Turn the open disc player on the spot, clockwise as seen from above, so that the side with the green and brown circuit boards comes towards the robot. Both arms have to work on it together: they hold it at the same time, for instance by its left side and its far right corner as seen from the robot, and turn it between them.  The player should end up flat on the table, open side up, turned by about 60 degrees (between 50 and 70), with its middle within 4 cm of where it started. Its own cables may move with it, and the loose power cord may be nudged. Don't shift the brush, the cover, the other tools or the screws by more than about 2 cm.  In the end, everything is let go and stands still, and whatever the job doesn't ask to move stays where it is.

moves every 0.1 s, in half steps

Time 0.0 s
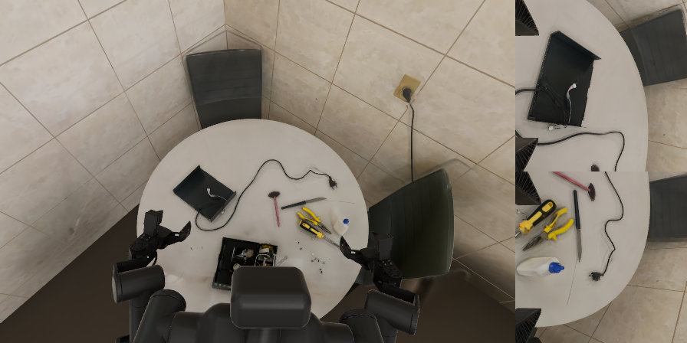C560 R596763337484558580598502518108e581751214 L433762352529557577593502463108e427753231

R484502499500494500500 L506508499500498500495
R468504501498488498500 L510516499
R444510501498480496485 L522526496496498500485
R428510501498476496485 L524534494494496501487e507498489
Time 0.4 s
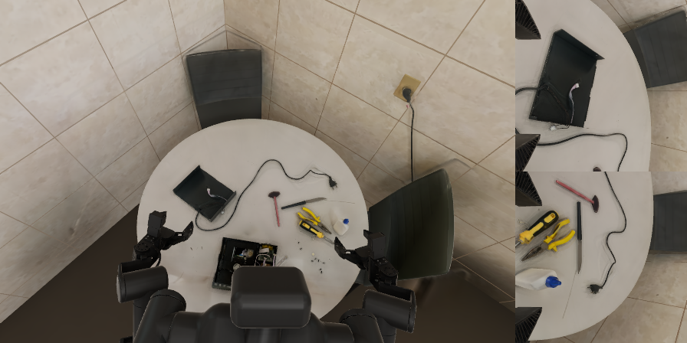C560 R588764337478559578596500527103e584750214 L435765352526558577594503466100e429753230

R434512498496478498487 L526530494496498498490
R436510500496478496482e542484500 L527528489496498498483
R430512501498474496487e549482503 L527532489494496501486
R426514499497472494490 L531534487494496501489
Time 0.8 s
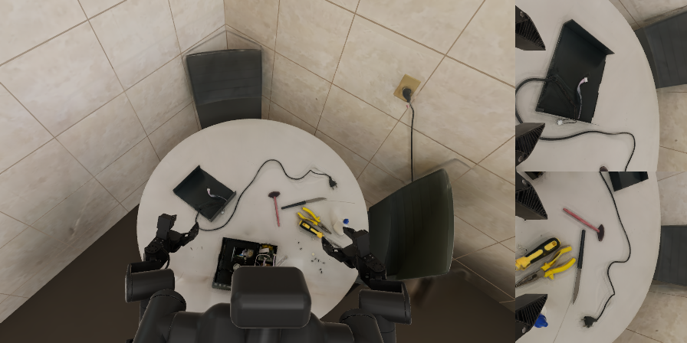C560 R575766337467561572590499543084e591747214 L440772350524561575595502468083e431753227

R454512498496484496500 L521518492498498500495
R452510500498484498486 L523518490498498498486e499494484
R438510504498478496487 L525522488496496500487e498492482
R426516501498474496490 L530528481494496501489
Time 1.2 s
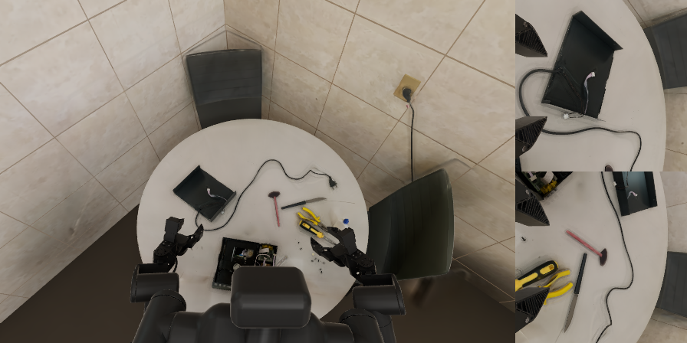C560 R563769337458563565584498555071e596746217 L444776348522563575596501471070e433752224

R456510502498484498500 L521516488498498500495
R456512502498484498487 L523518488498498498485
R440516502498478496487 L523522484496496500486e500492482
R426518501498472496490 L532528479494496501490e500490480
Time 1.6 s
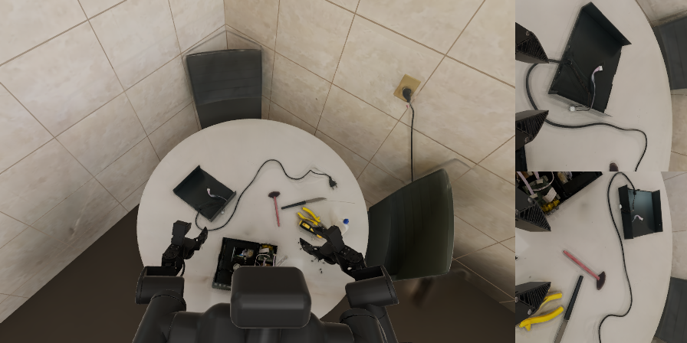C560 R552771337451565558575498566059e601745223 L449781346519564574597501474056e435751221

R454510502498482496500 L519516486
R454512502498484496486 L523514484498500498486
R440518502498478496487 L524518480498496500486
R428522501498474496490 L532524475496496500489
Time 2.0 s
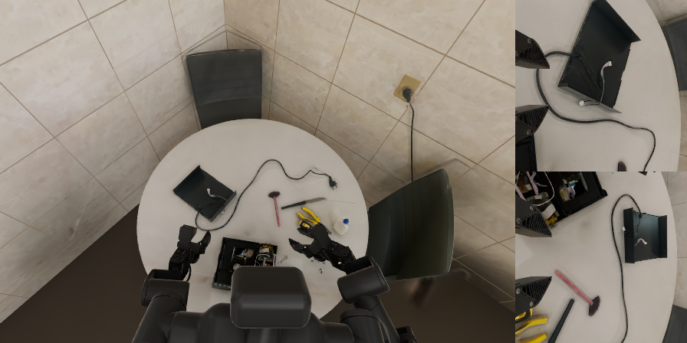C560 R541775337445567549565498576047e605745231 L453784342517566573597501476044e436750218

R456512502500484498500 L525514484496498498495e489492489
R456512502498482498486 L522512482496498498485e485490489
R442520501498478496487 L516514478496498502486
R430522505497474494490 L529518471496498500490
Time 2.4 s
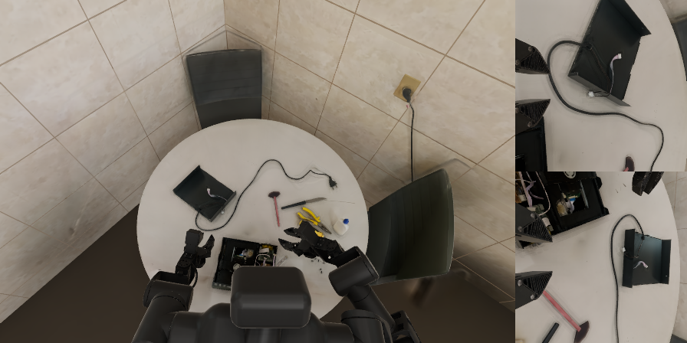C560 R530778337440569540554498584035e606745241 L457788338516568571598501478030e436748215

R454514502498482496500 L520510482
R458516504500484496488 L520512480498498498488
R446526501498478496489 L522512476498494500488e490486481
R430530501496472496492 L529518465494494501491e486482479
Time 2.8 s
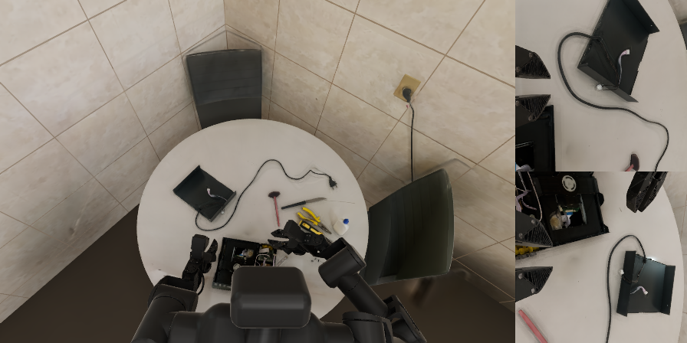C560 R521782337437571531543499590025e606745250 L461790335514569571598500481021e437746212

R458516506500484498500 L516512478
R458516504500484498500 L516508478
R454526500498482496500 L516508474498498500500
R450526501498480498500 L517512470496498498500
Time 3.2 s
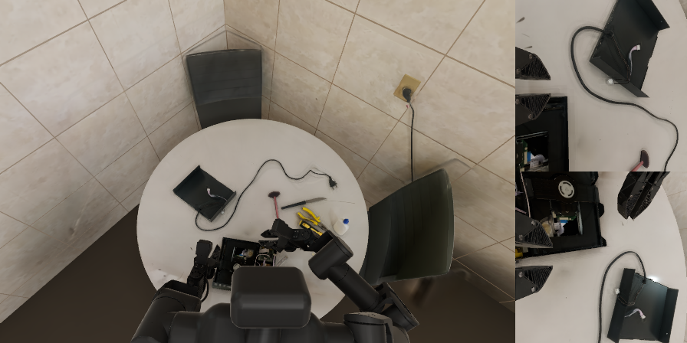C560 R511787337435573522531499595023e604745259 L464792329512571569598501482018e436744209

R458520502500484498500 L516508478498498498500e479488492
R474514502500490498500 L509504485e470490499
R478512502498492498500 L505506486498500502500
R482514502498492498500 L505506486
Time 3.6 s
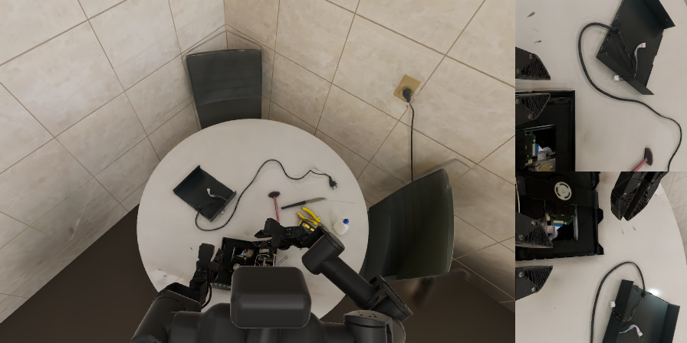C560 R505791337434574515522500598023e601745264 L466793326511572569599500484018e433741207

R482510502500492500500 L507504487498498500500
R486508501500494500500 L505504489e476496504
R488508501500494498500 L505502493e469496509
R488508501 L499504494
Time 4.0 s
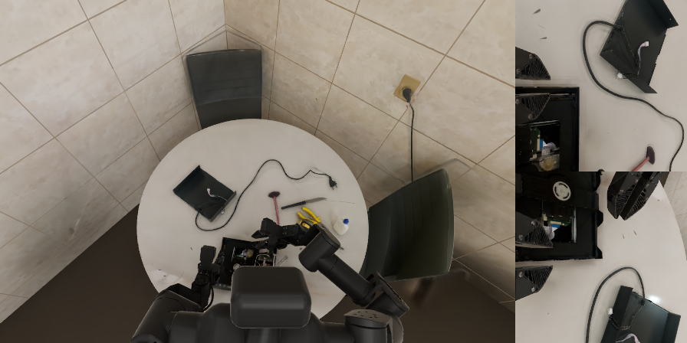C560 R502793338434574512518500598023e599745267 L467794324511572568599500485018e430740207

R488508501500496500500 L499504492
R488508499500494500500 L501504492498498500500
R492506501 L501502494e479498508
R496502500 L504500498e477500510
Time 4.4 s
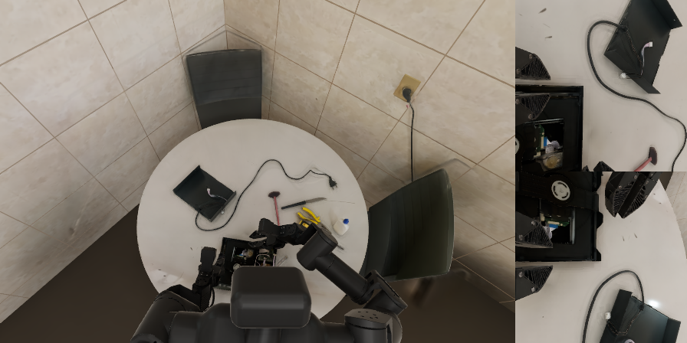C560 R500794338434574510515500599023e599745268 L468794323510573568599500486018e428739207

hold
hold
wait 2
R494506503492500501500 L500508504
R490512505486500501500 L501514506
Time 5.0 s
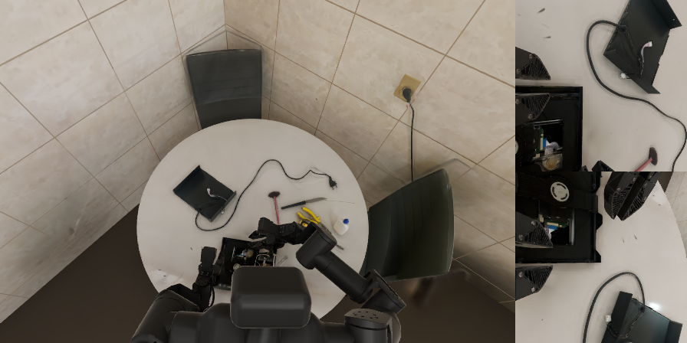C560 R500795337434574507515504599023e597745269 L468795323510573568599500486018e426739208

R491522509480502504500 L501522506498502500500
R493524507478502504500 L500524504e477502514
R497520506484502501500 L498520502e473498513
R499514506488500501500 L498518500
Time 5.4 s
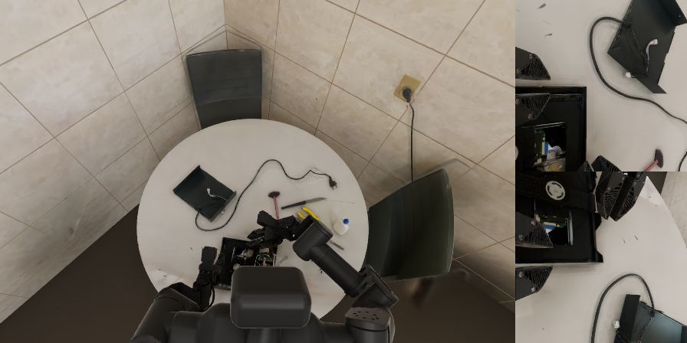C560 R498799338432573498515516598023e593746273 L467799324510573567599500485018e423740210

R500516502488500501500 L500514500
R500514502490500501500 L500512500
R500512502490500503500 L500512502
R500508502492500503500 L502510500
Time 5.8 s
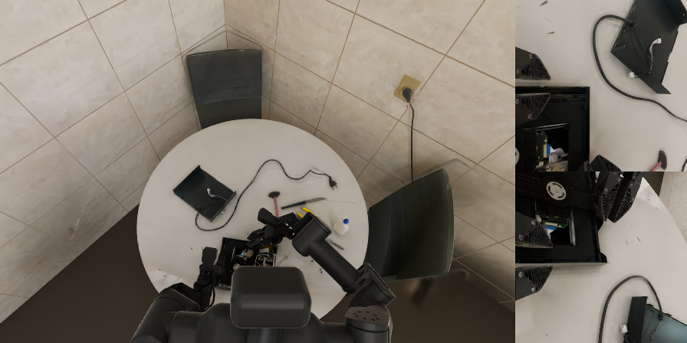C560 R498802338431572492514524596023e591746275 L467802324510573567599500485018e423740210

R500510502492502501500 L502510500e485498507
R498508502492502501500 L500510500e483498508
R500506502494500501500 L498508500
R502502502498500500493 L500502500500502500493
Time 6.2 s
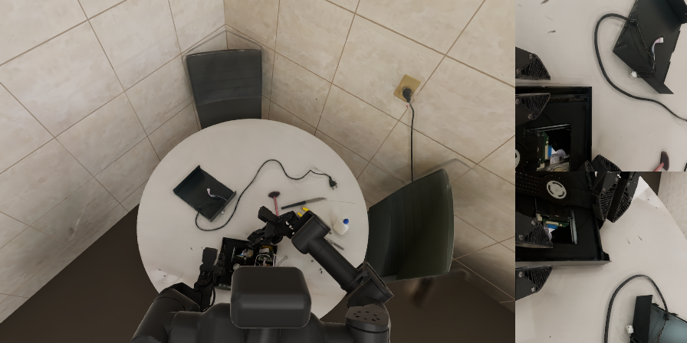C560 R498803338431572490515528595022e590746276 L468803324511573567599500485017e421740211

R500500502500500500493 L500500500500502500493
R500500500500500500487 L500500500500500500490
R500500500500500500489 L500500500500500500491
R500500500500500500490 L500502500500500500493
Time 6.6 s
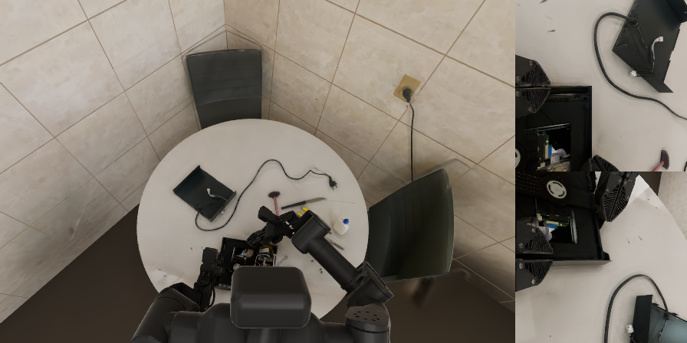C560 R498803338431572490515528595007e590746276 L468803324511573567599500484004e420740212

R500500500500500500493 L500502500500500500495
R500500500500500500495
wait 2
R500500500500500500514
R500500500500500500496
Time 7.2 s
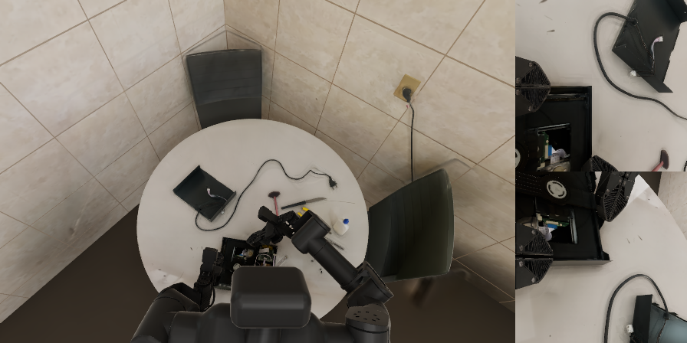C560 R498803338431572490515528595006e590746276 L468803324511573567599500484003e420740212

R500500500500500500495
R500500500500500500495
R504496498500506500500 L502498504500506500498
R510494497500512500500 L503496510500512500498
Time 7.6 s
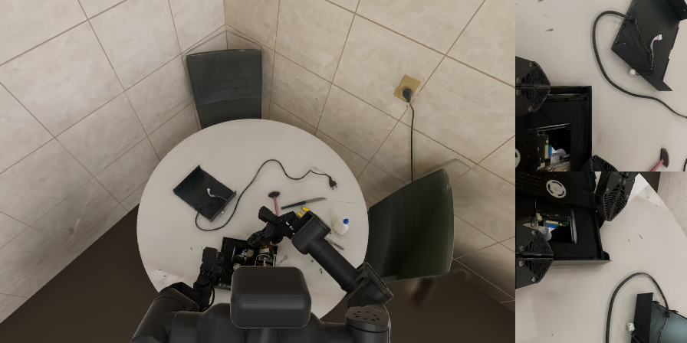C560 R499803338431572491516528595005e590746276 L468803325512573567599500483003e420740212

R518492494500522502500 L508494519500522502498
R526492494500530502496 L513492529500530502498
R529492491500536502514 L517494535500536500498
R529492489500538502496 L519494536502538500498
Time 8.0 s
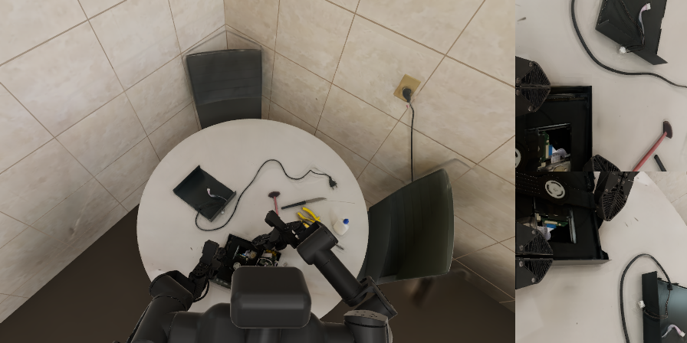C560 R503803337431572504534528590006e592750265 L471803329525574563593499464003e411741222

R529496485500540502495 L521494536502540500498
R530502479498540500495 L524494538502540502498
R530502477498540500500 L527494536502540502498
R528502475498540500500 L529494531502538500498
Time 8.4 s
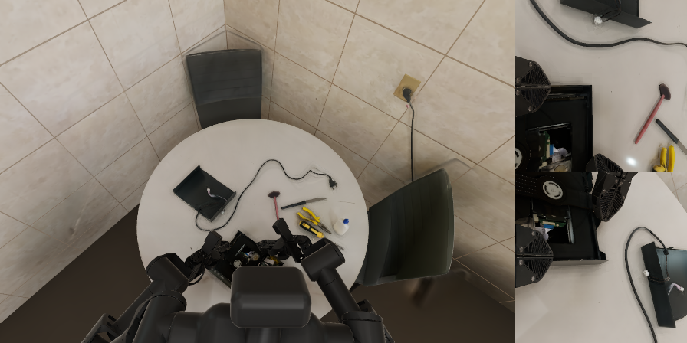C560 R510802334435572526560527575003e586755246 L476803336544574552577499436003e400739240

R525502472500540502500 L531494529502538500498
R525502468500540502498 L535494527502540500498
R521502466498540500498 L534494523502538502498
R515502468496534500498 L532494521502532502498
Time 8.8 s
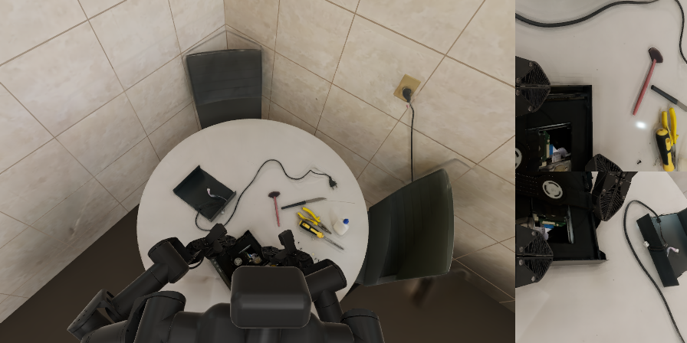C560 R515802329445572543579527556003e576756228 L483803340556574538557499418003e395736254

R512502475498524502498e473490444 L524494516502524500498
R508504479498520502498e488488455 L521496512502520500498
R506504481498516500498 L519496510502518500498
R504506484498514500498 L517496508502514500498
